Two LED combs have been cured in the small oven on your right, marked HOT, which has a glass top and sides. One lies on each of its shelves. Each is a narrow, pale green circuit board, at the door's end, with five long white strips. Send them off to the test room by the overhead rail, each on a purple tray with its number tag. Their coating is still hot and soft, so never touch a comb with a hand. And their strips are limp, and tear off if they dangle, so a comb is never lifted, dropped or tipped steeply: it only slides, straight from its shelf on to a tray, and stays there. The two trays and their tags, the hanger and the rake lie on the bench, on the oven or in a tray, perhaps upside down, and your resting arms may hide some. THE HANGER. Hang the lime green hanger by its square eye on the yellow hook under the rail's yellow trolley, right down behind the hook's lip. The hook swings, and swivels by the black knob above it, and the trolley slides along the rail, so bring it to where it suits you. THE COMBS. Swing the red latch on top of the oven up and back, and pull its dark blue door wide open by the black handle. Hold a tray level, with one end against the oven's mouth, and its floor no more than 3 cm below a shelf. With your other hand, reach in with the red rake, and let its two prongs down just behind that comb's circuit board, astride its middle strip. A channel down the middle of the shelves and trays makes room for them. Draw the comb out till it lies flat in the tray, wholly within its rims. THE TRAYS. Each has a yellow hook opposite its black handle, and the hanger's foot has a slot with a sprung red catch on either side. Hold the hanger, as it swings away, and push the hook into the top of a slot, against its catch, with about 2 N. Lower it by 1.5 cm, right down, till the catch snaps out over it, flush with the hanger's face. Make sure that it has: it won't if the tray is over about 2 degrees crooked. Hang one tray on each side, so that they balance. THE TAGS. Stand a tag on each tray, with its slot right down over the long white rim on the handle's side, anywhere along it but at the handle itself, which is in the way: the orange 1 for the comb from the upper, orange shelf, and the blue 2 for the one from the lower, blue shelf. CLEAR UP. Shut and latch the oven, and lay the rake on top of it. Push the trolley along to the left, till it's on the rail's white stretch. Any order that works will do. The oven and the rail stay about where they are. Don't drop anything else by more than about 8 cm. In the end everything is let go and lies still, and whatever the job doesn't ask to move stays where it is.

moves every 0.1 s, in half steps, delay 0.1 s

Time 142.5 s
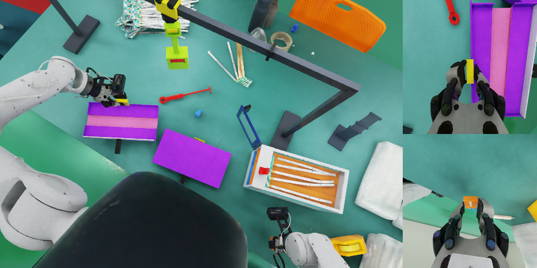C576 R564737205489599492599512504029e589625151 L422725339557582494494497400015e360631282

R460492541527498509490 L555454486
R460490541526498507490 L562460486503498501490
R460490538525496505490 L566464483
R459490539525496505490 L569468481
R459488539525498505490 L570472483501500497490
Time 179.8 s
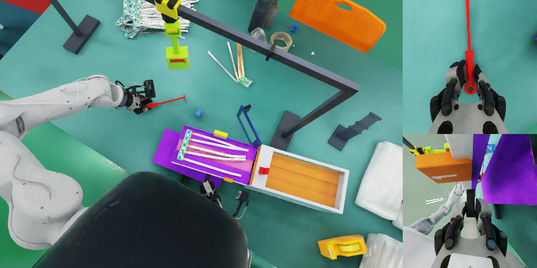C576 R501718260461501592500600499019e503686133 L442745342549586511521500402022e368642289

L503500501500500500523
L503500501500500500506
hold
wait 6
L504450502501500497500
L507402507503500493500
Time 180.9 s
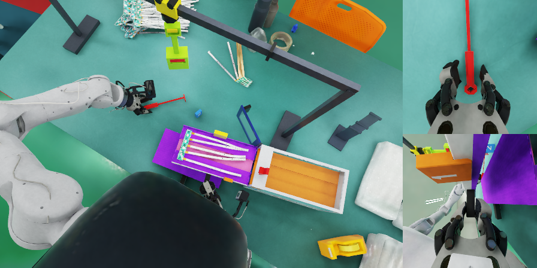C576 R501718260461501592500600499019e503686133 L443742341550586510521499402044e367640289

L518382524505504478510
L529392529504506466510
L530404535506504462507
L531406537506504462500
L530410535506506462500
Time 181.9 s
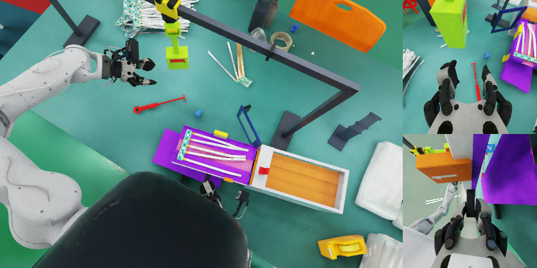C576 R501718260461501592500600499019e503686133 L460691356592538508510497401055e366635289

L534408533506506462500
L536410534505506461500
L536410534505506461500
L535410532504506462500
L520446520502502477500
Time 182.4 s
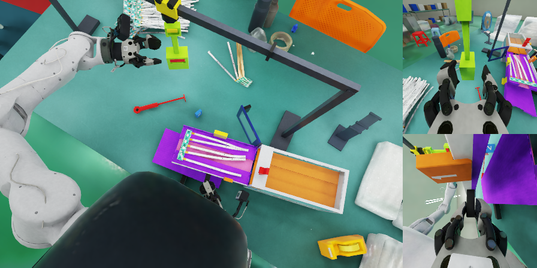C576 R501718260461501592500600499019e503686133 L468668364600504504504499400055e371641293

L507484507501500494500
hold
hold
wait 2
L522500500
L543502500
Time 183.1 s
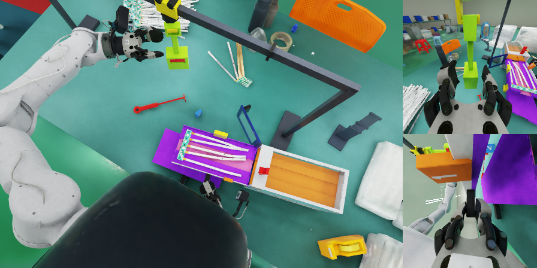C576 R501718260461501592500600499019e503686133 L470666366600502504504500400055e374643295

L551500498
L546500497
L539500498
L539500498
L523500499499502498460
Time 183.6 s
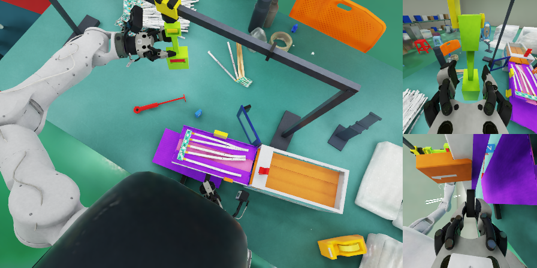C576 R501718260461501592500600499019e503686133 L481666365600501504504500400055e378645297

L509500499501502497460
L500502500500500500460
L502502499500500500477
L500502500500500500485
L500502500500500500485
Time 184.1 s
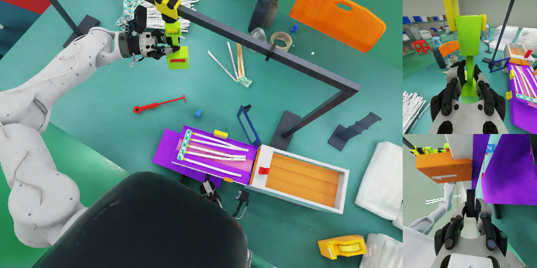C576 R501718260461501592500600499019e503686133 L482666365600500503503500400015e380646298

L500502500500500500485
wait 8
L525500484500506500490
L551500469500512500490
L548500471500512500490
R484490508 L549500468500512500490
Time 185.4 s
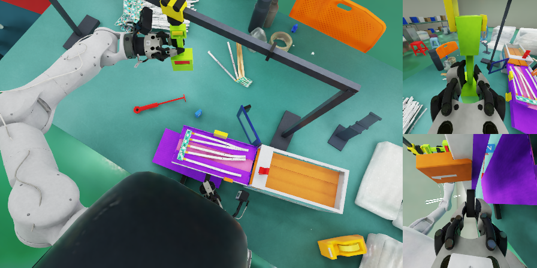C576 R501718260461501592500600499019e503686133 L489666362600500498498500400015e382647300

R465482513502500499490 L555500467501514502490e529498519
R468482509 L546500472501512502490e525494517
R468472516501490502490 L548500471500512500490
R468458531500482500490 L555500467500514500490
R473458525504484499490 L546500472500512500490
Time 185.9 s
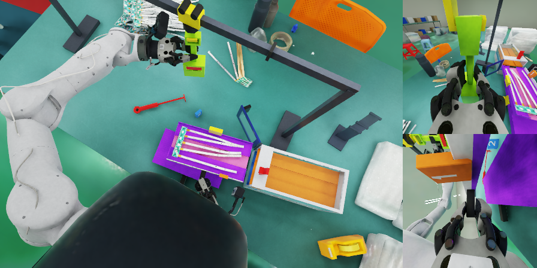C576 R495713264457502590500600498019e502687135 L500666355599500488488500401015e389648303

R487460532503490498490 L543500474501510502490
R492458543500492500490 L548500471501512502490
R495454539504494499490 L548500471500512500490
R497458540504498499490 L548500471500512500490
R501458549500502500490 L552500471500514500490e541492516
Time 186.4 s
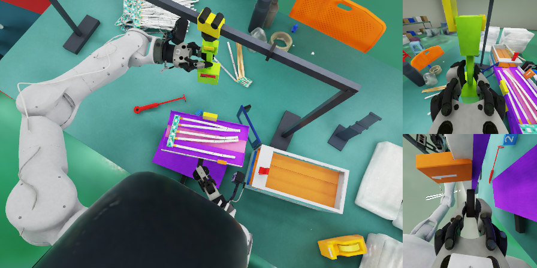C576 R495704273453501588501600499019e504692143 L511666349598500479479500402015e397649306

R501460542 L546500472500512500490e536488515
R503460541504502499490 L531500482501508502490
R504464543502504499490 L520500490501506502490
R504462543 L518500488
R499474524 L512500492
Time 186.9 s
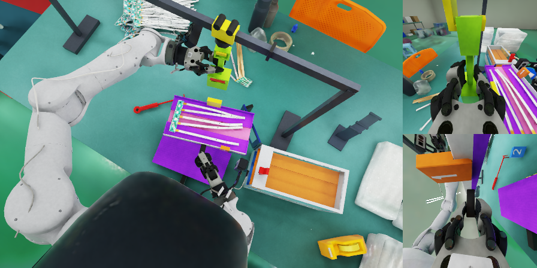C576 R498695285457501590501600499019e504696151 L519666344596500472472500404015e403648308

R499482520503502501490e488504522 L505500497e507484507
R496484519e485504521 Le507480507
R496482519
R497486517500500500490
R494490513
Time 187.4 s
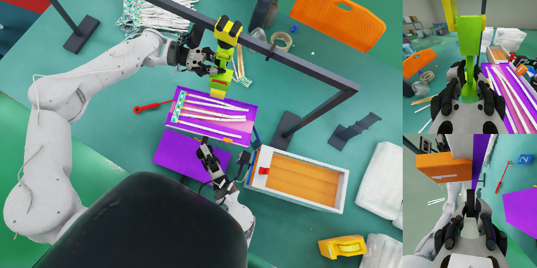C576 R499692289459501591501600500019e502698157 L519666344596500472472500404015e404646309

R495490510
R495490510 Le506482506
R497492509502500499490 Le506480506
R494494509
R493494507
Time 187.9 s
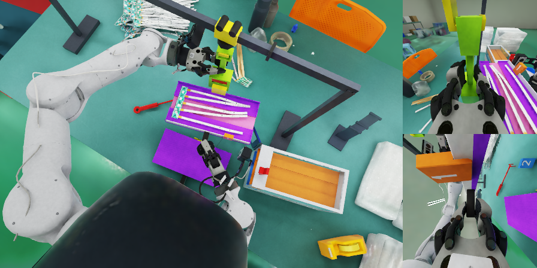C576 R500690292460500591501600500019e502699159 L519666344596501472472500404015e404644309

R493496504
R494498502
R493502500
R492502498
R492502498
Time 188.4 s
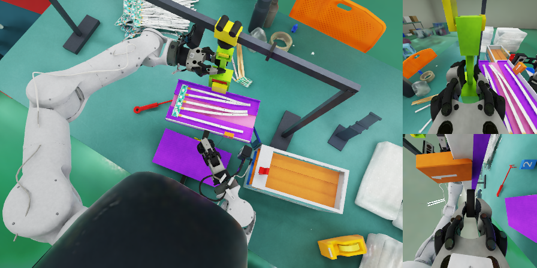C576 R500689293460500591501600500019e502699160 L519666344596500472472500404015e404644309

R492500498
R494500499
hold
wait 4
R502496503498500501490
R504490507495500503490
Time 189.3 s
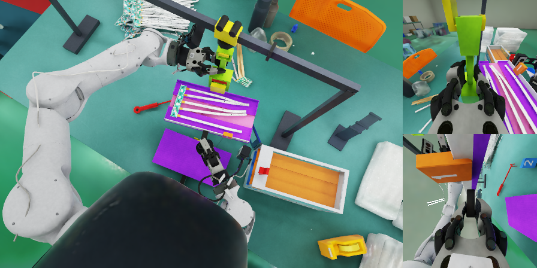C576 R499689293459501591501600499019e502699161 L519666344596500472472500404015e404644309

R505488511
R506490513
R504498514
R504500514
R505498511
